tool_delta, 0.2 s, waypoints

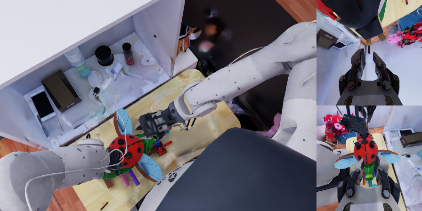R -61 902 178, -79 50 -36, -41 0 91, 27. L -271 936 70, -35 93 0, 5 2 -100, 21. Camera 1150, 0 95 30, 100 0 0

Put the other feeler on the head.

R500500500500500500501 L499501480500500500501
